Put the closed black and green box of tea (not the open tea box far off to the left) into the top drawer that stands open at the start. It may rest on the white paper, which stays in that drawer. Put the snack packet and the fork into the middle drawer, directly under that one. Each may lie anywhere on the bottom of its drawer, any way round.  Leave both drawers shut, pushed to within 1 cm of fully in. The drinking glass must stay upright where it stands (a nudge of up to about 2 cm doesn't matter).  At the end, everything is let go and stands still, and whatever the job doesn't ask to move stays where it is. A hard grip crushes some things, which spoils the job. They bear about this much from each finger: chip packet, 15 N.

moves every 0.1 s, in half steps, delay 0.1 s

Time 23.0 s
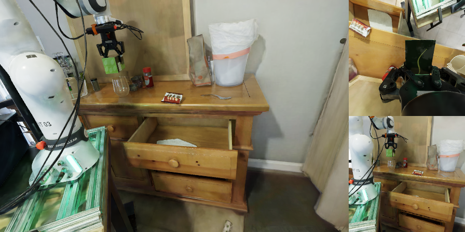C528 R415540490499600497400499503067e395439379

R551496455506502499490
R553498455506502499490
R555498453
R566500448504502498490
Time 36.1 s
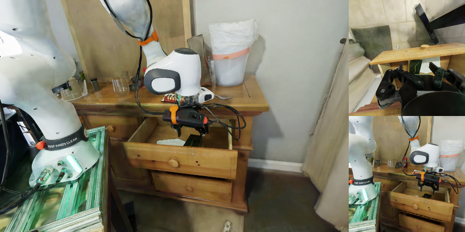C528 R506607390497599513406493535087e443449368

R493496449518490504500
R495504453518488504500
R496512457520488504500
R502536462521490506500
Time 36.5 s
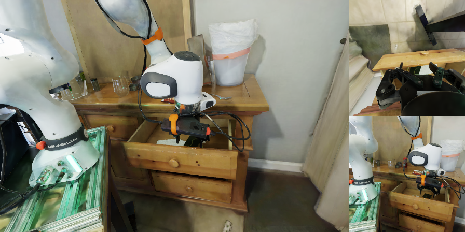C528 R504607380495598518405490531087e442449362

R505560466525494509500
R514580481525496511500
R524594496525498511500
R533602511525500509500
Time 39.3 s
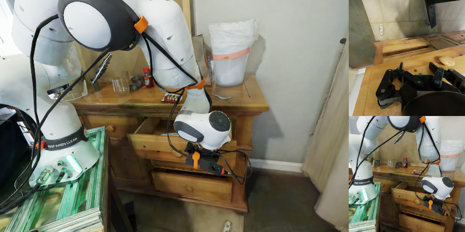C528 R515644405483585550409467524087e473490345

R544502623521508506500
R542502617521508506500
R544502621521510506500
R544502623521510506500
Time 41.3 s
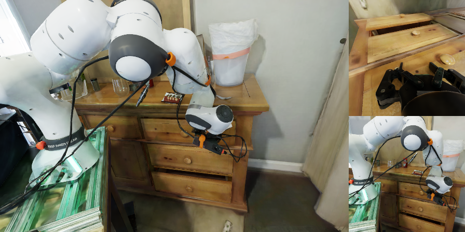C528 R525645443483575564411460524087e480505356

R519498534512506503500
R517498530512506503500
R517498530512504503500
R517496528512504503500
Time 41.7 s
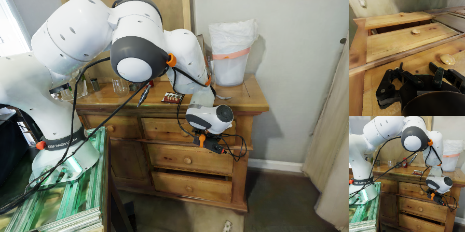C528 R525645444483575564411460524087e481506356

R517496526510504503500
R514496520508502501500
R513496511
R513496511
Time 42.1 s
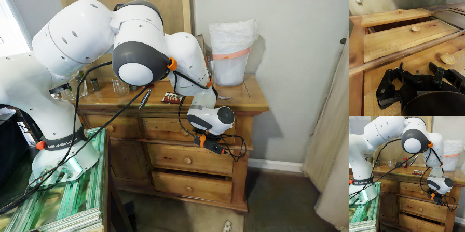C528 R526645446483573567413458523087e481508356

R511496511
R511496511
R511496511
R501504486502502500500
R490514459500500502500
R479522434
R467532410498496504500
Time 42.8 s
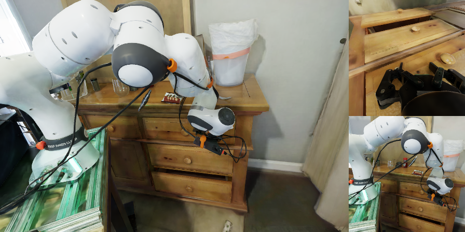C528 R526645445483572567413457524087e481508355

R458534399495494506500
R445548410495494506500
R435558425493492505500
R432562441494490503500
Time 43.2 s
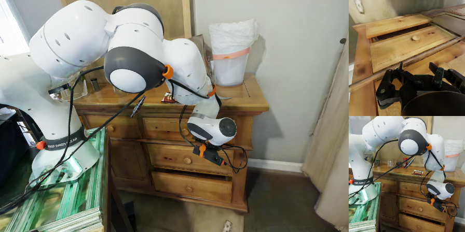C528 R523651434482572567414455525087e480510350

R429572465492490501500
R432578481492490499500
R437582492492492499500
R438588500490492497500
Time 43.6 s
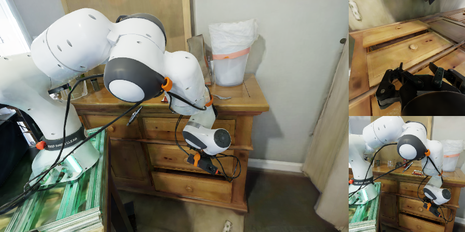C528 R514660431478572566415452524087e480515349

R443592504490492497500
R451592507488492495500
R460592516490492495500
R465590527490492495500
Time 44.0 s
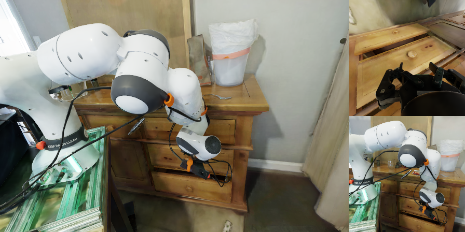C528 R505672435476573564416452524087e481525352

R473582527492492495500
R481576530492494495500
R489568527495494493500
R494558521495496493500
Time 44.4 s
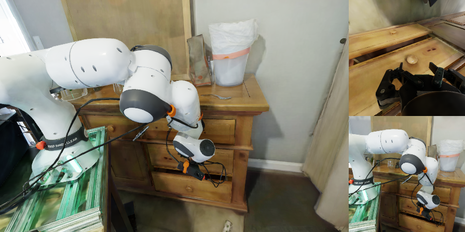C528 R500682443475574563415452523087e481534358

R498550516494496495500
R499538508494496495500e497524532
R501532506494496495500
R500526502494498495500
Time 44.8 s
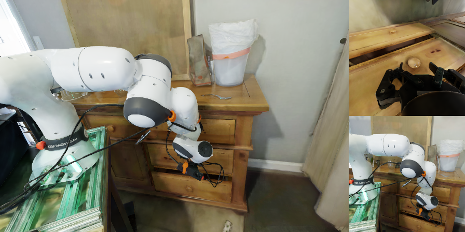C528 R500687446476574563415453523087e480539362

R500524500494498495500
R498524498494498497500
R498524498
R496526500
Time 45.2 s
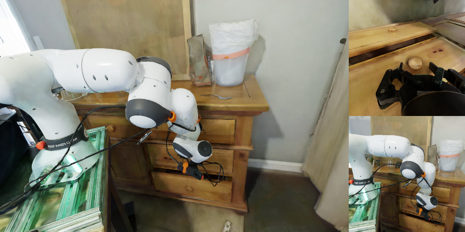C528 R500689449476574562415453523087e480541364

R496522498
R497518494
R499514488e502496518
R499510486e502494516
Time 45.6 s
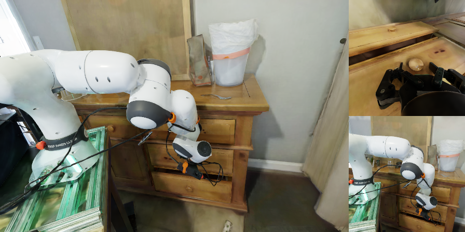C528 R499690451476574562415453523087e479543366

R500508484
R498506484496496498500
R497502488
R499498490
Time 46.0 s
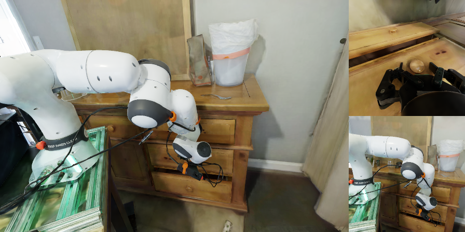C528 R499692449476575561414454523087e479543368

R501496494
R500494498
R498494500
R496496502
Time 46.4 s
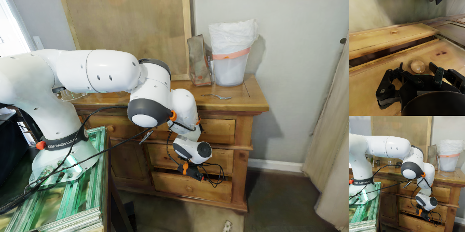C528 R500692449476576561414455523087e480543368

R494496499
R492498499
R494498497
hold
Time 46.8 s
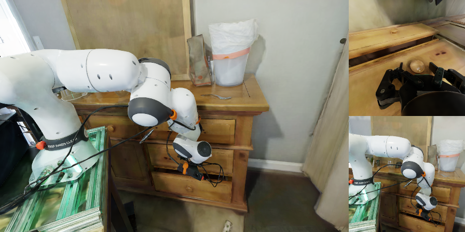C528 R500692449476576561414454523087e480542368

hold
hold
hold
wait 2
R502500500500502500460
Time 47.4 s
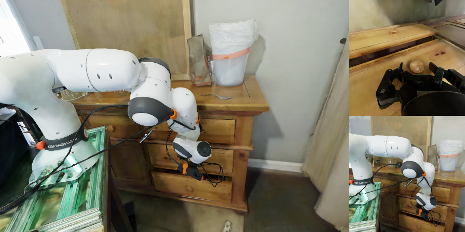C528 R499692449476576560414454523087e480542368

R502500500500502500460
R500500502500500500460
R500500502500500500460
R500500502500500500460
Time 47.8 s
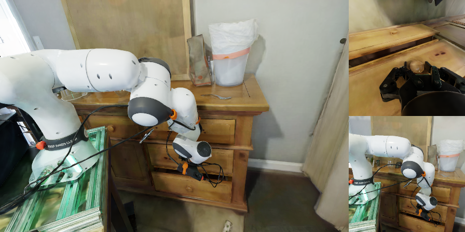C528 R499692448476576560414454523058e480542368

R502500502500500500460
R504500502500500498460
R504500502500500498460
R504498502500500498460
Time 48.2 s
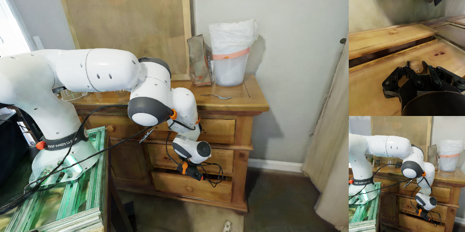C528 R499692448475576560414454523046e480542368

R504500502
R504500502
R504500502
R504500502
R499500486
R495500469
R488498442
R482498420
R476498397
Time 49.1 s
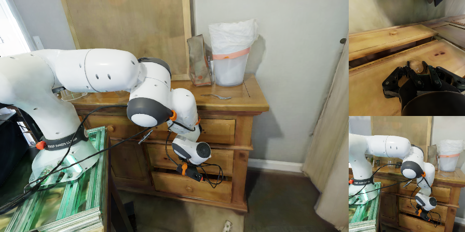C528 R498692445476576561414454523046e480541364

R473498385
R476498397
R474498395
R475498393
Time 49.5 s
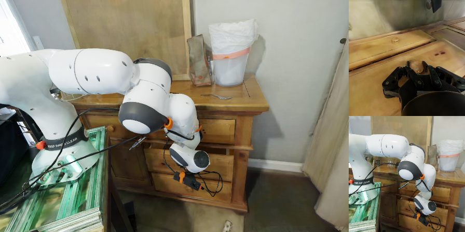C528 R495692434477575562414454523046e479540356

R477498407
R476498401e494472455
R474498395e493472453
R477498405
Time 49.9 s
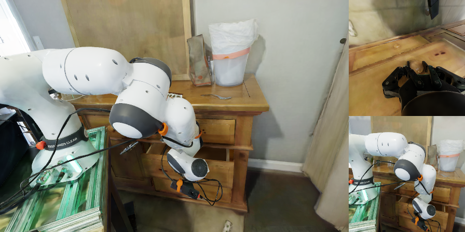C528 R492692422477575562414455523046e478538348

R476498399
R474498395
R477498407
R476498401
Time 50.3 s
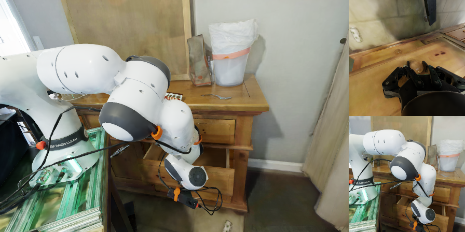C528 R489692411477576561414455524046e477535342

R476498397
R479496407
R479496409
R480496416
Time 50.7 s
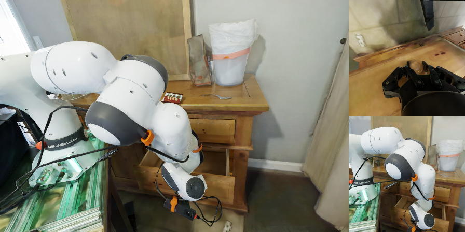C528 R486692399477576561414455524046e474533335

R482496422
R485496432
R486496440
R489496449
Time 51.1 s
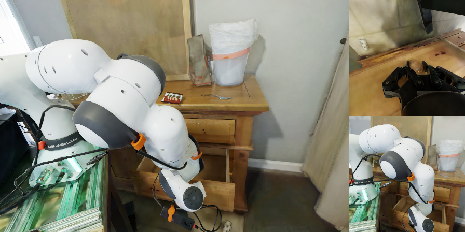C528 R483692390478576561414455524046e473532331

R490496455
R492496459
R492496461
R492496461
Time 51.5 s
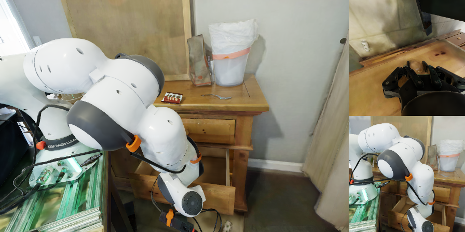C528 R482692386478576561414455524046e472531329

R492496461
R494496463
R495496469
R497496474
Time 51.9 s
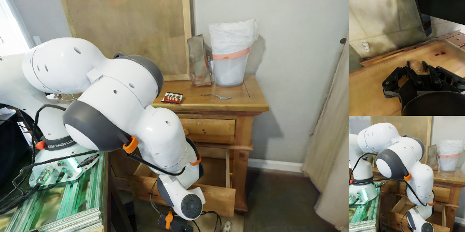C528 R482692384478576561414455524046e471531328

R496496478
R498496480
R498496482
R499496486
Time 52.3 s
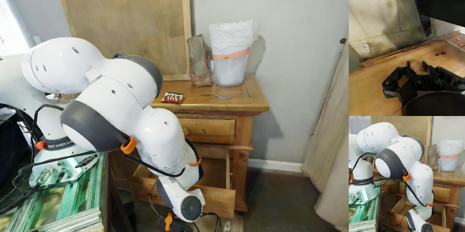C528 R481692381477576561414455524046e471531327

R501496492
R502496498
R504496502
R504496504
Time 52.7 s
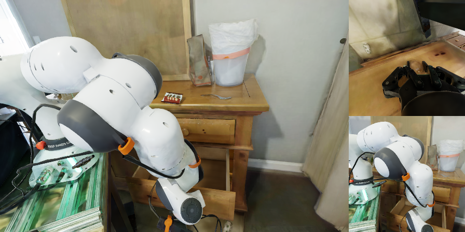C528 R481692380477576560414455524046e470530326

R503496506
R503496506
R505496507
R505496507
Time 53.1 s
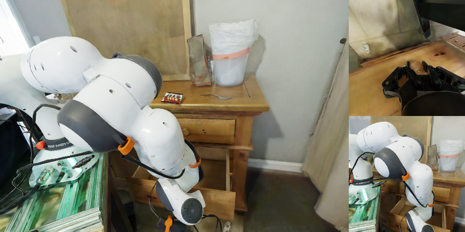C528 R481692380476576560414455523046e470530326

R503496506502500500523
R505496507502500500523
R505496507502502500523
R502502504500502500516
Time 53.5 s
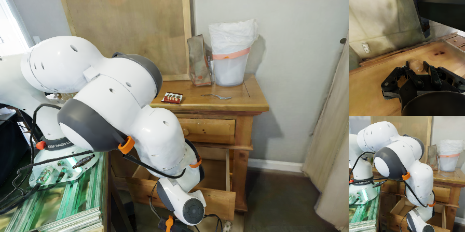C528 R482691380476575561414455522058e470530327

R491510505498504502507
R483514506
R483514506
R488514503
